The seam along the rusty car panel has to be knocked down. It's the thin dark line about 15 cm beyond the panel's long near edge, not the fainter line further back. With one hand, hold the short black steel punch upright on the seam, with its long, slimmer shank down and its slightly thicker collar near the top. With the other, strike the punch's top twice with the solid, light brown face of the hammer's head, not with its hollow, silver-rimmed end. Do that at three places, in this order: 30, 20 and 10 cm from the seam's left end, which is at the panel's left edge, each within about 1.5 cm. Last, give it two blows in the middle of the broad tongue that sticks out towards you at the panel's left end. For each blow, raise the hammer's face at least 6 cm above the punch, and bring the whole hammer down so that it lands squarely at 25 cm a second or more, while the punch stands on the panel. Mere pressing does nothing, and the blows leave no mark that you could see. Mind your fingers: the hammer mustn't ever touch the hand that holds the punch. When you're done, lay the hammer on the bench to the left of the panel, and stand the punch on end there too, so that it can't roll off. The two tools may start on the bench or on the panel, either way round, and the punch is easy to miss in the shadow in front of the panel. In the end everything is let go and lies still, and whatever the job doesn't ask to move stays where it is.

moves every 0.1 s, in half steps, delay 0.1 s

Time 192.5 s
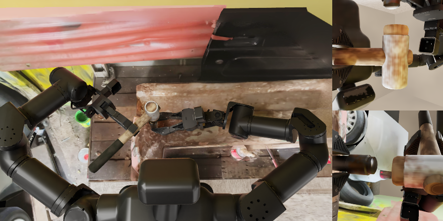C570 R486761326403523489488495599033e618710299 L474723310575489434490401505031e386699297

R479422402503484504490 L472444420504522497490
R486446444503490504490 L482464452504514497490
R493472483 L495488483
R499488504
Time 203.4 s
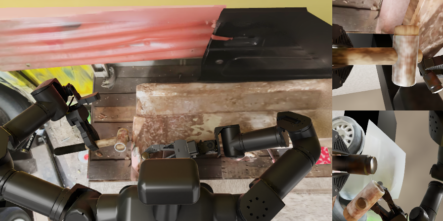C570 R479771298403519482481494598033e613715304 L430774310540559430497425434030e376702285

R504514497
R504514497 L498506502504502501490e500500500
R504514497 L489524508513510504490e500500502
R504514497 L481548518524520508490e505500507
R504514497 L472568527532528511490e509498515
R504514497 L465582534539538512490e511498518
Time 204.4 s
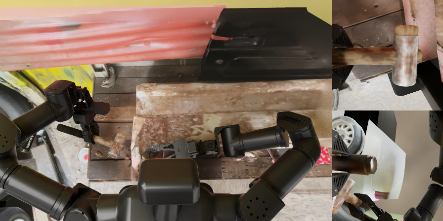C570 R479771298403519482481494598033e613715304 L419800326501591459461463416030e380701291

R504514497 L501568538534572496490e517500526
R504514497 L513562526527574493490e518500523
R504514497 L518556509521572490490e518500521
R504514497 L521550490512570488490e516500522
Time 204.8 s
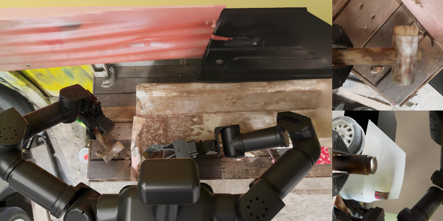C570 R479771298403519482481494598033e613715304 L421813333490598484421482442030e384701295

R504514497 L518542475504564489490e516500520
R504514497 L512536465499556492490e515502518
R504514497 L505532459495546493490e513502514
R504514497 L502524465493532495490e508502511
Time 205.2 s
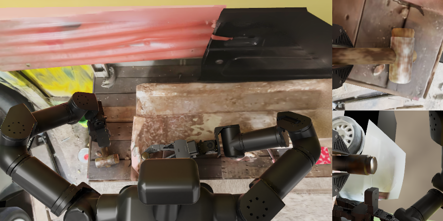C570 R479771298403519482481494598033e613715304 L424819328491599489403489479030e386700299

R504514497 L500514478495518497490e505502505
R504514497 L500508490498506498490e500500502
R504514497 L499504496
R504514497 L499504496
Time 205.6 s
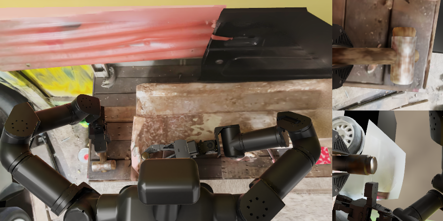C570 R479771298403519482481494598033e613715304 L424821326491599488401489487030e387701300

R504514497 L499504496
R504514497 L499504496
R504514497 L500502498
R504514497
R504514497
R504512497
R504514497 L497508496494498501490e510504510
R504514497 L493522493480494503490e535516537
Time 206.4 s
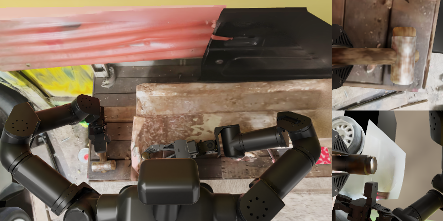C570 R479771298403519482481494598033e613715304 L424822325491599486402489486030e390702302

R504514497 L497532494472490505490e558528555
R504514497 L502528502478492504490e553528546
R504514497 L501514504492496501490e526516522
R504514497 L499504504
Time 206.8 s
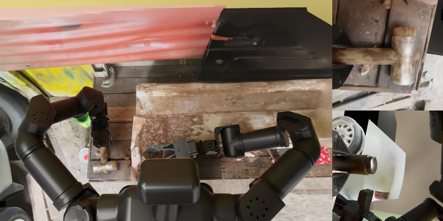C570 R479771298403519482481494598033e613715304 L424826324490595472403485483030e396705308

R504514497
R504514497
R504514497
R504514497
R504514497
R504514497
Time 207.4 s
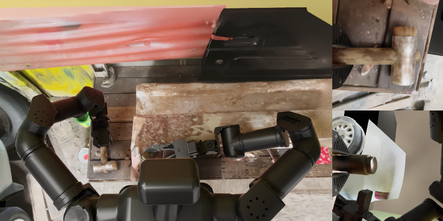C570 R479771298403519482481494598033e613715304 L424826324490595472403485483030e397705309

R504514497
R504514497
R504514497501500496533 L500500500500500500536
R504512497501500496533 L500500500500500500536
R504510497499500496530 L500500500500500500532
R500498500500500500514 L500500498498500500515
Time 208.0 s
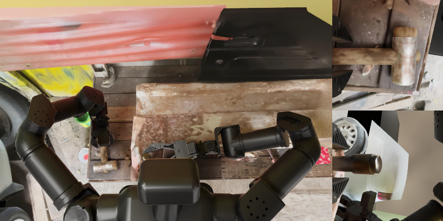C570 R480773298404521482480494598060e613715304 L424826325490596472403485483061e397705309

hold
hold
hold
hold
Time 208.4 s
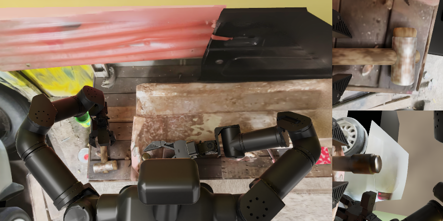C570 R480773298404521482480494598064e615714302 L424826325490595472403485483065e397704309

hold
R540476507 L501472508500500500540
R578450515 L505442517500500500540
R594436526 L508424525502500500534
R594434526 L508424525502500500516
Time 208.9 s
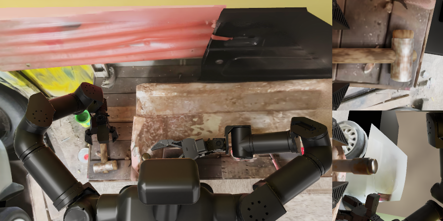C570 R492765299404521480479494598064e623711289 L425817327490595471403484483103e397701308

R596436528 L508424525502500498505
R595434530 L508426525
R555456523502506502500 L503454516
R515478518503506504500 L499484508
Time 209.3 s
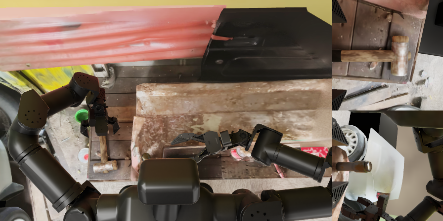C570 R509755303404521482480495598064e633711265 L426804331490596472403485483108e396695307

R500494502
R500500502
hold
hold
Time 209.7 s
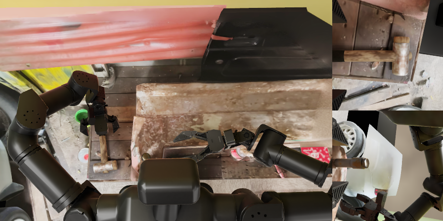C570 R509754303404521482481494598064e634713262 L426804331491596472403485483108e395694306

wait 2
L508498497500496498500e495500497
L528490485498480490500e479500481
L554474472496462478500e454500457
L575456463493446469500e434504434
L592436458487436462500e423512416
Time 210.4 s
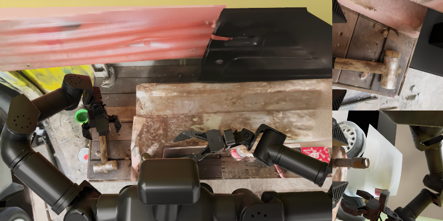C570 R509754303404521482481494598064e634713262 L436799326512594469409497459108e388695297

L601414452482432456500e422522400
L607394447476434453500e426534389
L604380442468440453500e438546389
L595374439466452453500e453554394
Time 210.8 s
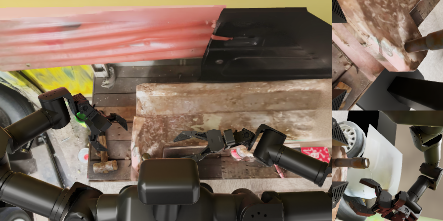C570 R509754303404521482481494598064e634713262 L457779315556577469442510419108e374701278

L581378437466464457500e467556404
L565392440469476463500e480554418
L546416449477486472500e489544439
L527448467487492484500e496528462
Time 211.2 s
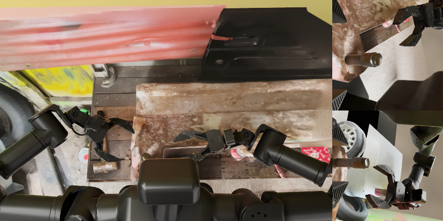C570 R509754303404521482481494598064e634713262 L471757304580551468461503408108e368711262

L510480486495498495500e498510486
L502496498
hold
hold
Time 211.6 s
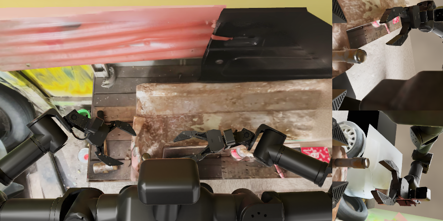C570 R509754303404521482481494598064e634713262 L472754302582548468462502407108e368713259

hold
L515510495e502494510
L550532483e503486532
L577550464e508482549
L566542458e509488543
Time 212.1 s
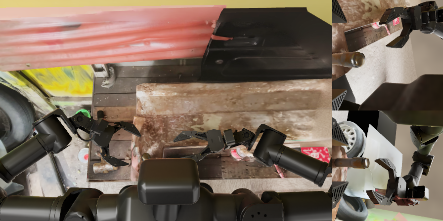C570 R509754303404521482481494598064e634713262 L481760300582549469463503407108e368711263

L530518475e505496519
L507504493
hold
hold
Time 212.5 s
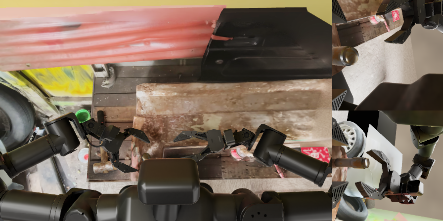C570 R509754303404521482481494598064e634713262 L484762297581548468462502407108e369710267

hold
L500500500500500500460
L500500500500500500460
L500500500500500500460
L500500500500500500460
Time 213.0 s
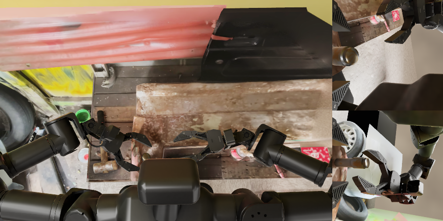C570 R509754303404521482481494598064e634713262 L484762297581548468462502407071e369710267

L500500500500500500460
L500500500500500500460
L500500500500500500460
L500500500500500500465
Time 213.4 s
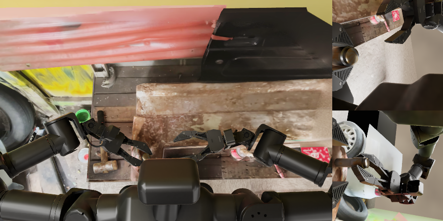C570 R509754303404521482481494598064e634713262 L484762297581548468462502407034e369710267

L500500500500500500467
L500500500500500500467
L500500500500500500467
L500452500
L500406500
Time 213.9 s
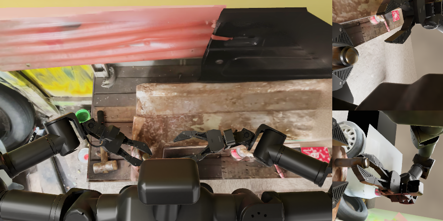C570 R509754303404521482481494598064e634713262 L484760296581549467463499407034e369710265

L497398541506484497490
L488424583506468497490
L481434603501460496490
L481434605501460496490
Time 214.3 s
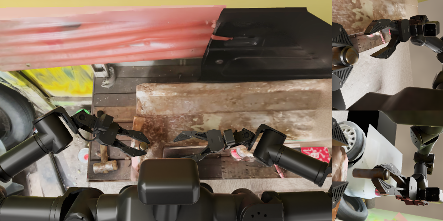C570 R509754303404521482481494598064e634713262 L482743309586547482480500402034e368710261

L481434603503460495490
L479434603503460495490
L487458563501476496490
L494482521502494498490
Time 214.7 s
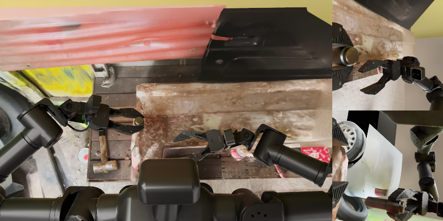C570 R509754303404521482481494598064e634713262 L479733327589545505504501400034e368709260

L500494500
L500496500
L500496500
L500496500
L500496500
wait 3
L493506509502496500490e499504496
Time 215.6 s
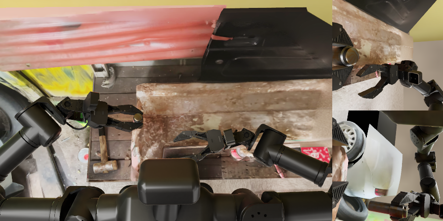C570 R509754303404521482481494598064e634713262 L479732327589545504504501400034e368709259

L476526535501488496490e498516486
L448560564503478493490e498532474
L422602578503468493490e497546462
L406640567501464494490e502558451
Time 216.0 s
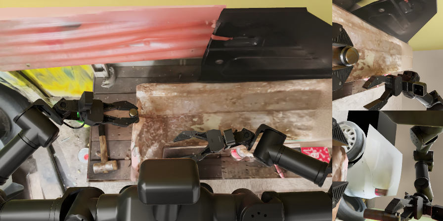C570 R509754303404521482481494598064e634713262 L470742338589541518517506402034e368714255

L401672537497466496490e504562442
L406694498494470499490e510562437
L423698456492476501490e513556437
L448690422490484502490e518550438
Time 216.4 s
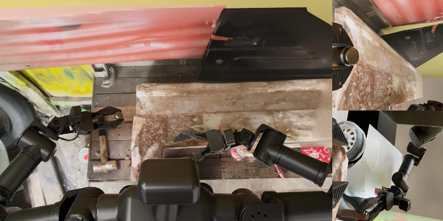C570 R509754303404521482481494598064e634713262 L451779340584541536537506407034e369726243

L472662405490490502490e519542446
L491620412492494499490e517530457
L500568439494498499490e510518474
L501528473e504506489
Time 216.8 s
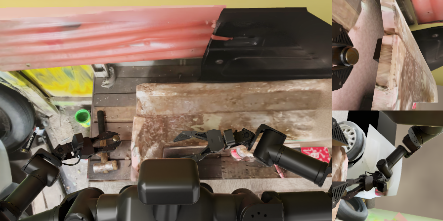C570 R509754303404521482481494598064e634713262 L447804324582544538541501409034e372732235

L503504495
hold
hold
hold
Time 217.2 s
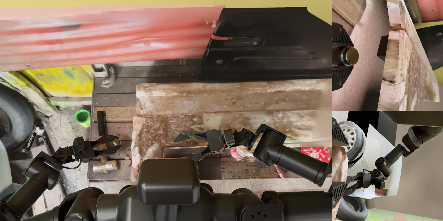C570 R509754303404521482481494598064e634713262 L447805324582544538542501409034e373734234

L500512500e504512497
L500538498e514534498
L500546498e516538499
L502526500e508522501
L500508502
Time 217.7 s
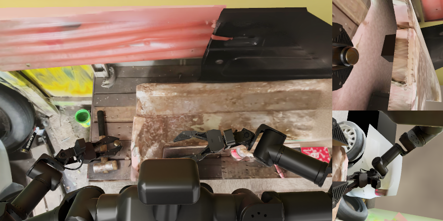C570 R509754303404521482481494598064e634713262 L447810324582543538541501409034e374738234

L498508498
L497508496
L497508496
L497508496
L497508496
L497506496
L497506496
L499506496498500502533
L499506496498500502533
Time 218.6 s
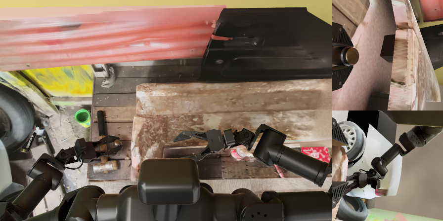C570 R509754303404521482481494598064e634713262 L447810324582543538542501409035e374738234

L500504498498500502529
L500496502500500500513
L502496502
hold
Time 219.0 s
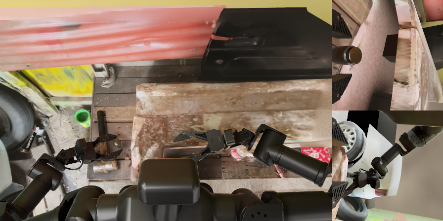C570 R509754303404521482481494598064e634713262 L447811323581545538542501409065e374737233

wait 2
L463474484
L427450468
L410444459
L407444455
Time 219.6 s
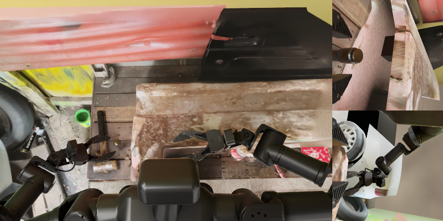C570 R509754303404521482481494598064e634713262 L436803318582544537541501409065e373731230

L441466476
L479488496
hold
hold
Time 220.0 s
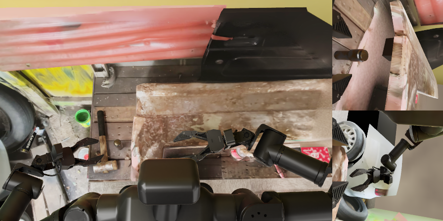C570 R509754303404521482481494598064e634713262 L429798315581544537541501409065e374728223

hold
hold
hold
hold
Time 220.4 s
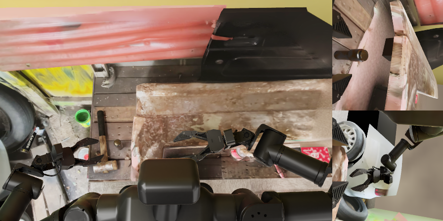C570 R509754303404521482481494598064e634713262 L429798315581544538542501409065e374728223

hold
hold
hold
hold
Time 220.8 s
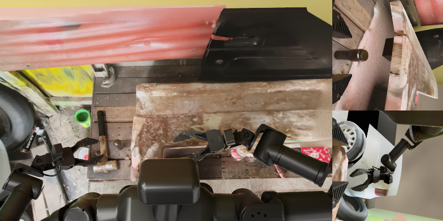C570 R509754303404521482481494598064e634713262 L429798315581544538542501409065e374728223

hold
hold
hold
hold
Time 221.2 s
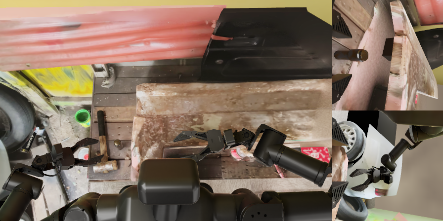C570 R509754303404521482481494598064e634713262 L429798315581544538542501409065e374728223

done
